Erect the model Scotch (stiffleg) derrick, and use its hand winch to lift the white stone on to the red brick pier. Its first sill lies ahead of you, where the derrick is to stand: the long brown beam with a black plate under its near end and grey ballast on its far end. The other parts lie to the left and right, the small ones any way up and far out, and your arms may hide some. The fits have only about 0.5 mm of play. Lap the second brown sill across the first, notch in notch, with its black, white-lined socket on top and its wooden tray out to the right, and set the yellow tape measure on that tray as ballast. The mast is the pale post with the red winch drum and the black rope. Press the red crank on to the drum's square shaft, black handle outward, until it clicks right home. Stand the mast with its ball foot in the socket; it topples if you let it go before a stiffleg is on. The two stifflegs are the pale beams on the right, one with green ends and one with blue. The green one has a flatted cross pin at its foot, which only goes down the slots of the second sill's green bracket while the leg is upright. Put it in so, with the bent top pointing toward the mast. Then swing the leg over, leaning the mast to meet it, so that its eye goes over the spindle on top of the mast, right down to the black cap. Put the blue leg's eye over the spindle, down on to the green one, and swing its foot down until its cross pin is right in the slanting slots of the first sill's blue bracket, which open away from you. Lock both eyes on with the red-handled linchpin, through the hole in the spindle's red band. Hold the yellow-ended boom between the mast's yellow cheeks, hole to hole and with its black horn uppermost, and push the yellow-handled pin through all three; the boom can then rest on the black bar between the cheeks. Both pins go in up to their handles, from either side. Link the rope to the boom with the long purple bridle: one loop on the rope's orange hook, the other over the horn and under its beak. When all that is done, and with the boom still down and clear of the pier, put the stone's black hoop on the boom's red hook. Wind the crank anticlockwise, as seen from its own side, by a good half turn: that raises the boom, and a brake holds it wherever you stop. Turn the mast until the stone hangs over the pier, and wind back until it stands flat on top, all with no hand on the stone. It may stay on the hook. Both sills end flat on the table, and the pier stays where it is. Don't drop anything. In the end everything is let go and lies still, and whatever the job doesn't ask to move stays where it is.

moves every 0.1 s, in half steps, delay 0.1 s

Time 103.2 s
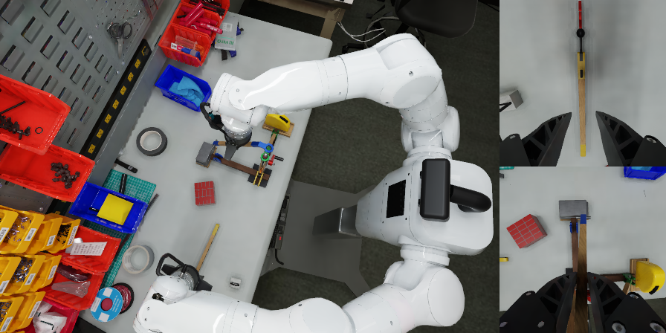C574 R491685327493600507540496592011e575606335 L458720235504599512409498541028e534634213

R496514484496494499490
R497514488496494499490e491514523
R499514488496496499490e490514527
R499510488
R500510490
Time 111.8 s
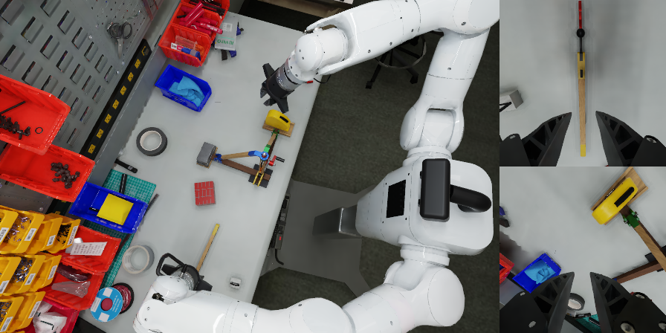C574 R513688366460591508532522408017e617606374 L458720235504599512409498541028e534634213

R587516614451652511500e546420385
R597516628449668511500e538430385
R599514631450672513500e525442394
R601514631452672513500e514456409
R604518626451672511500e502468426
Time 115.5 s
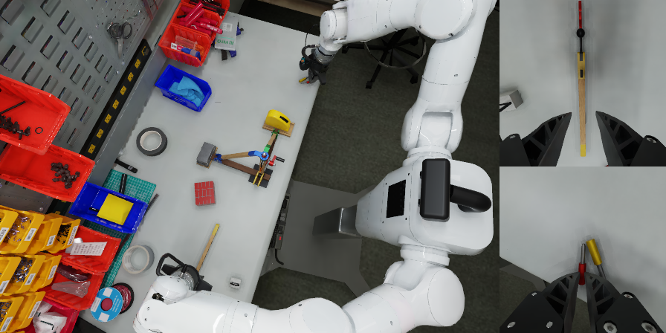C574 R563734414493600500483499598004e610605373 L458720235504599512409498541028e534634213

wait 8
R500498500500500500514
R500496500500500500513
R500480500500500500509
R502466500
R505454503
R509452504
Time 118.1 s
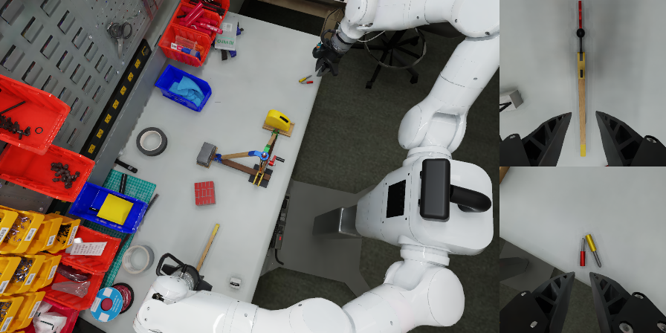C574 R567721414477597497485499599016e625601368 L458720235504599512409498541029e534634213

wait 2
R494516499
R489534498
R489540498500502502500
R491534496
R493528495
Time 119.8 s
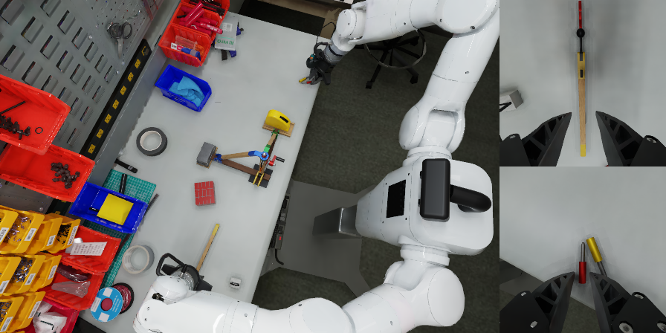C574 R564734413476597498485499599011e622606375 L458720235504599512409498541029e534634213

R498500500502500500495
hold
hold
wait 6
R500500500500500500514
R500500500500500500511
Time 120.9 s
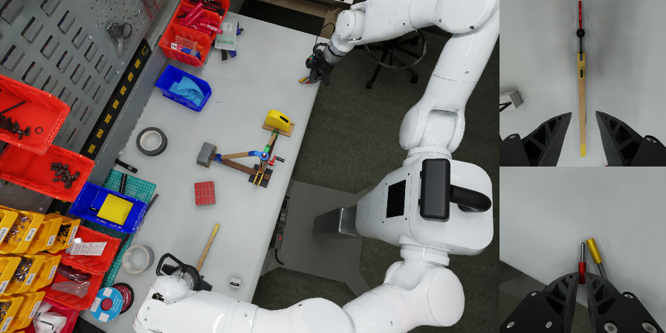C574 R564734413476597498485498599006e622606375 L458720235504599512409498541029e534634213

R500500500500500500507
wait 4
R500502500
R500504500
R500504500
R500504500
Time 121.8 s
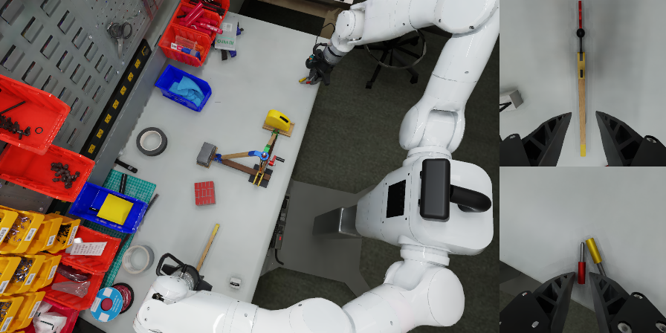C574 R564735414476597499485498599015e621606375 L458720235504599512409498541029e534634213

R500504500
R500504500
R498504500
hold
hold
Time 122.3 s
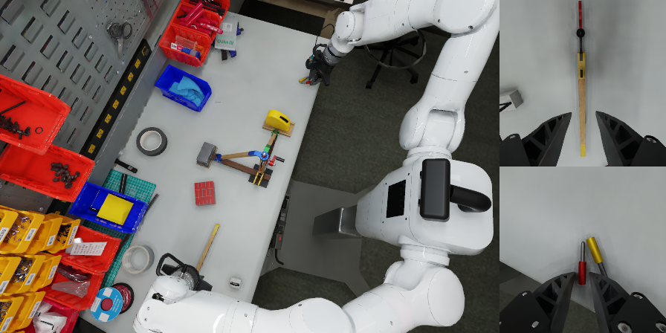C574 R564736413476597498486498599015e621607376 L458720235504599512409498541029e534634213

hold
hold
R500500500500500500485
R500500500500500500485
R500500500500500500493
R500500500500500500493
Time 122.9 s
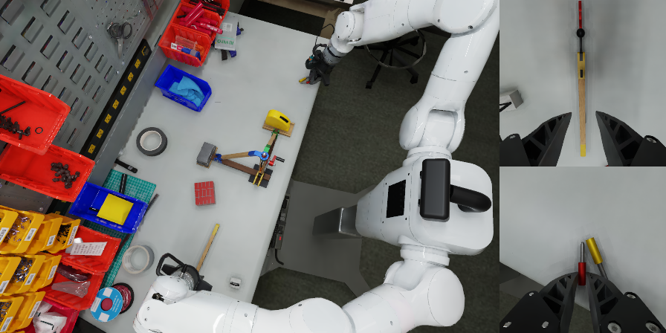C574 R564736414476597498486498599008e621606375 L458720235504599512409498541029e534635213

R500500500500500500493
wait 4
R500482500 L502520502
R500466500 L505542503
R496438493500496500493 L509562502497500497500
R494422483500494500493 L509570502
R472418447505482503493 L507558503
R451422409505468505493 L506540501
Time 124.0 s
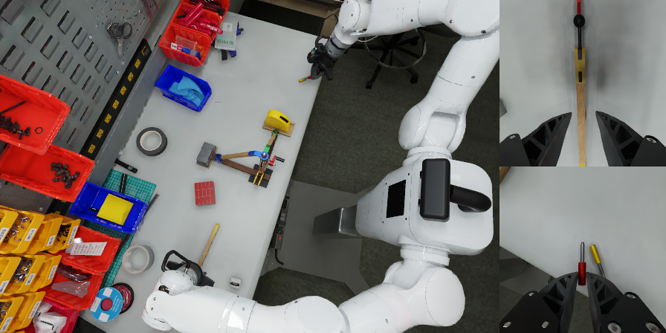C574 R562722410476597498481497598008e623601368 L459731236504599512409499541029e533638213

R441424384503460505493 L502524500
R439422383505460505493 L502518500
R435420375507458505493 L500510500500500500472
R432418372508456506493 L500506500500500500472
R432418374506456507493 L500502500500500500486
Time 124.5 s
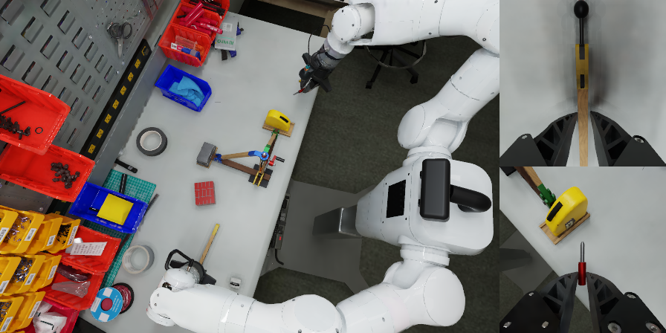C574 R547702382473596494449491585008e626592352 L459736236504599511409499541013e532640213

R436420379505458505493 L500502500500500500490
R434418380507458505493 L500502500500500500490e500494510
R431416376508456506493 L500502500500500500490e500494510
R431418378508456506493e480496486
R434420380508458506493e472498492
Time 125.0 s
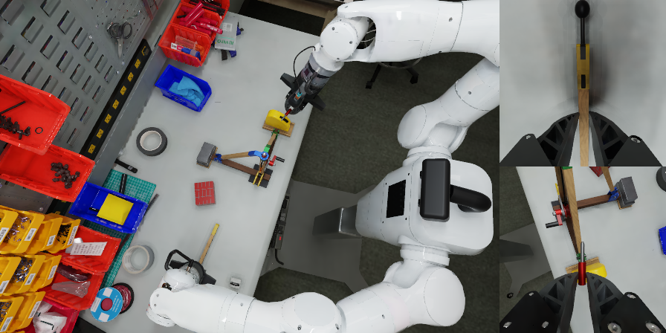C574 R530682350473596488421485559008e624589342 L459736236504599512409499541011e532639214

R443436394505464505493
R451454411505472503493
R468486442502486502493
R481510461
R491518479
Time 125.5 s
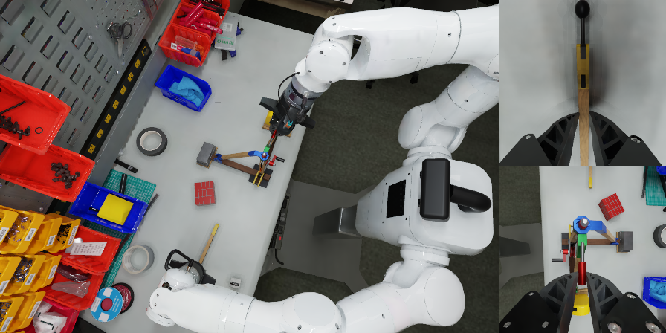C574 R519671328473595486410480538008e617588338 L459736236504599512409499541011e532639214

R497516486e494502508
R499508494e498502509
R501504496
hold
hold
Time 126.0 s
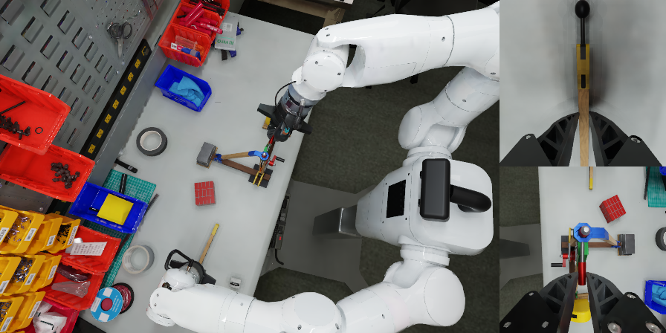C574 R518673326473595486410480538008e615589339 L459736236504599512409499541011e532639214

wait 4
R495500497496498501493
R493500495494498501493
R493500495
R495498497
R497498495
R497498495
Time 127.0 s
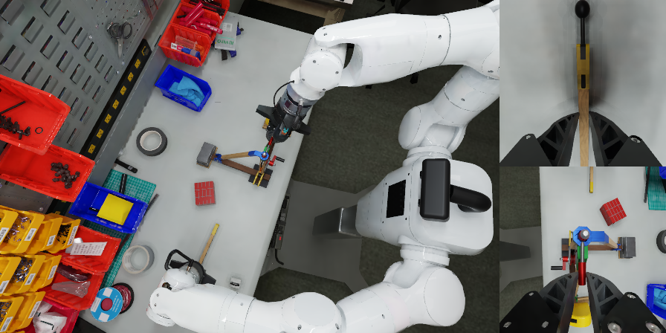C574 R517674325473595483410481538008e614589340 L459736236504599512409499541011e532639214

R494500493
R494498491
R495498489
R495498485
R493498485
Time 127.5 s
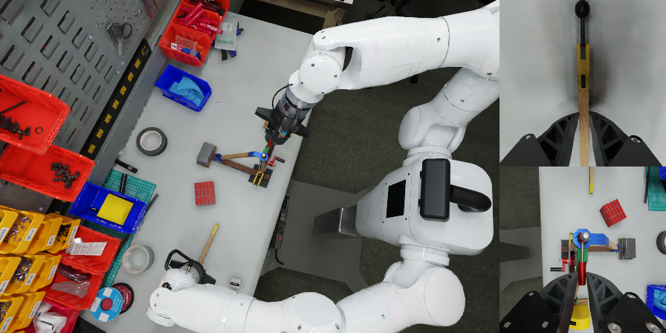C574 R516674323473595484410481539008e614589339 L459736236504599512409499541011e532639214

R500500500
R500500500
hold
hold
hold
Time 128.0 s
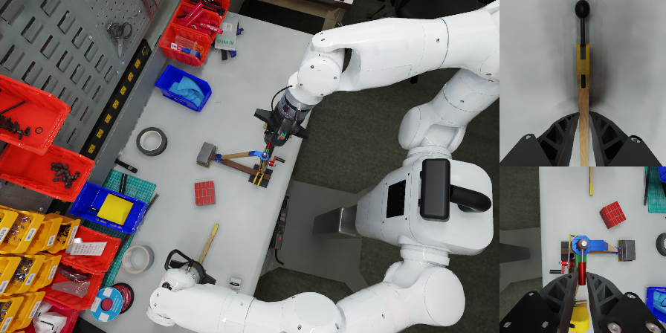C574 R516674322473595483410481538008e613589339 L459736236504599512409499541011e532639214

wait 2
R500500502500504500493
R501500504498506500493
R501500504
R501500504
R498500498
R496500493
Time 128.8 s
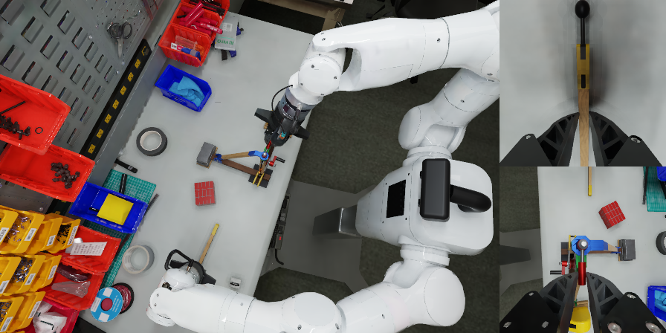C574 R516674322472595483410481540008e614589339 L459736236504599512409499541011e532639214

R493500489
R493500489
R493500489
R495498489
R496500491
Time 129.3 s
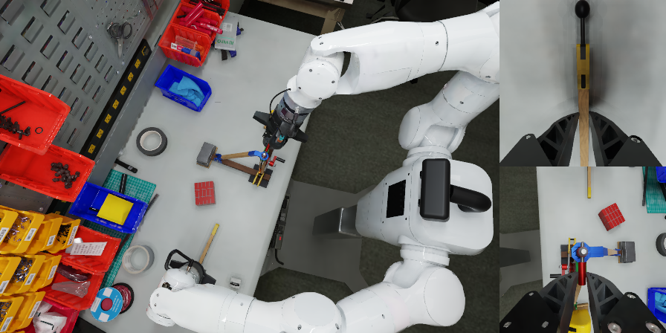C574 R514674320472595483411481541008e613589338 L459736236504599512409499541011e532639214

R496500493
R496500493
R497500495
hold
hold
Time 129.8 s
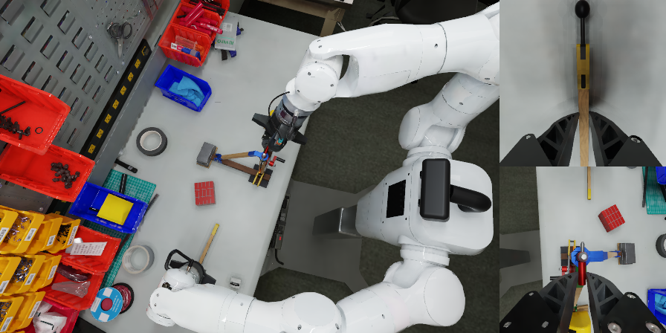C574 R514674319472595483411481541008e612589337 L459736236504599512409499541011e532639214

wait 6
R500500500500500500515 L502482498
R500500500500500500515 L502460498
R505482505500500500511 L498426500
R511464512 L495406503
R519470537503506497500 L509408523497500505490
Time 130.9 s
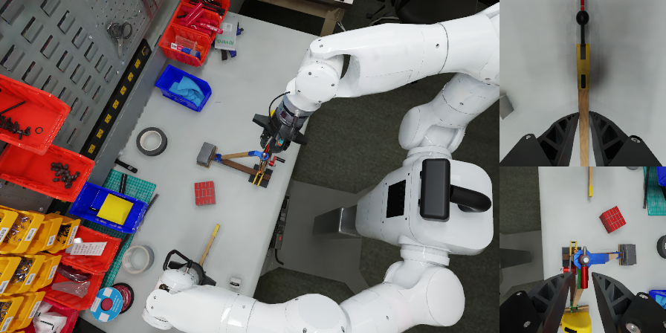C574 R515672318473595483410482540021e612589337 L461727236506599510409501542011e534634214

R526488562506510492500 L526418541493500506490
R537532602509520486500 L565430578485502507490
R546566631512528481500e496508538 L591438602478504511490
R554582638515530476500e487510544 L604442614476508510490e566396563
R551580626513526477500 L598442609476506510490e563414580
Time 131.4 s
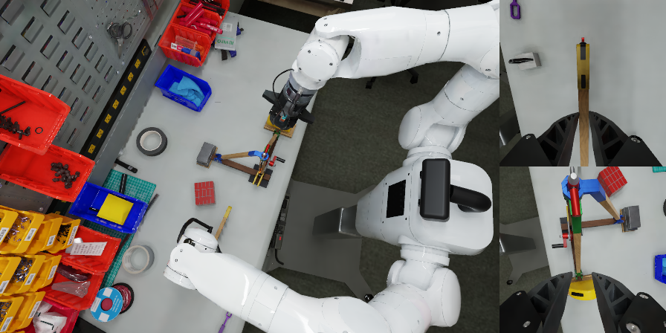C574 R523677340482598494415487552021e614589341 L475710252500600498409501541011e543616218

R552582630513528477500 L589452595476504512490
R556586637513530475500 L580462593482504510490
R555584635513530477500 L555488570491504504490
R552580632514528478500e454528549 L531512548
R555580633515528476500e449536555 L515520529
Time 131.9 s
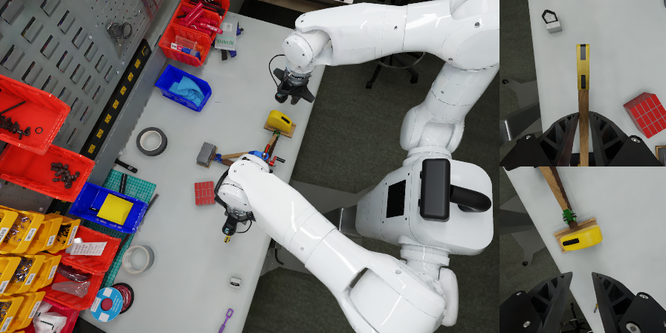C574 R536698373502600509428496570022e604593348 L493703274493598483410501543011e554603234

R555584635513530475500 L513518522e503502524
R553582634515528476500 L507508513e506498517
R555578633515528476500
R544562605512522481500
R537548584509518486500e466550540
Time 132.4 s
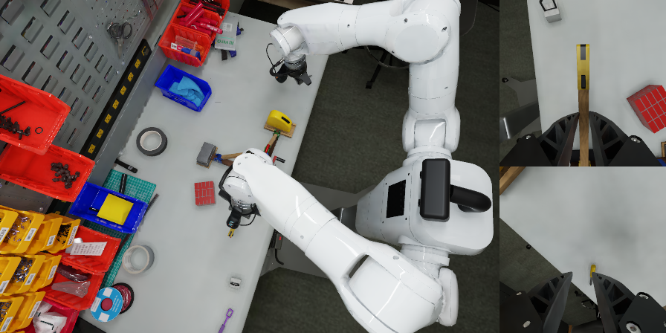C574 R548718405525595517446499584022e589605360 L495706277493598483410502543011e554603238

R520524545505510493500e488528527
R507508515
hold
R503498503
R503498503
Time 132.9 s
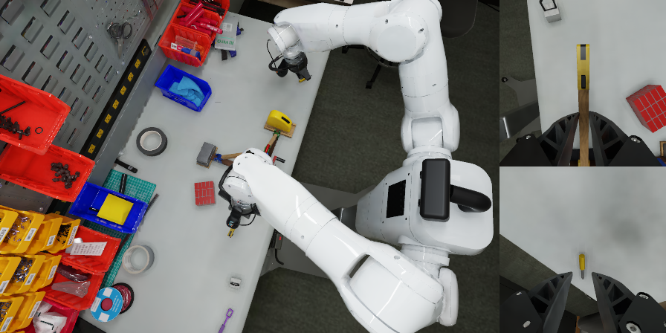C574 R551723413531593518451499587022e585610364 L495706277493598483410501543011e554603238

R503500503
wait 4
R509516504502498500500
R516532507502494498500
R519540502500494498500
R513536501
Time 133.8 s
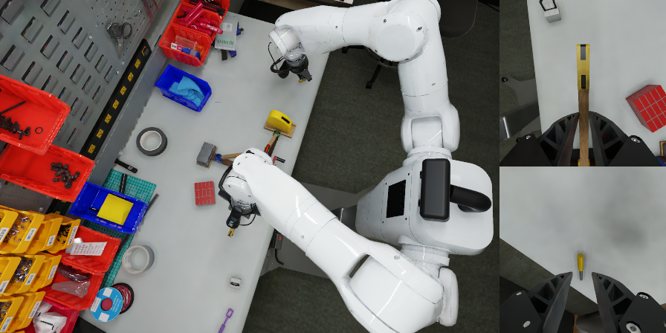C574 R553726415531593520449498586022e585611366 L495706277493598483410501543011e554603238

R510528498500496498500
R506522499
R503516497
R502514500
R502514500
